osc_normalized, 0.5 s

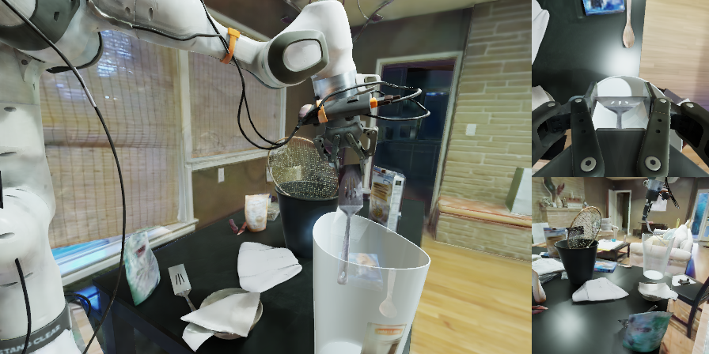R 571 -328 435, 30 -10 -95, 28 -94 19, 53. Camera 9 -604 547, 70 68 -21, 70 -71 2

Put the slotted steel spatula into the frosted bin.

[-0.153, -0.255, -0.256, 0.167, -0.216, -0.107, 0.71]
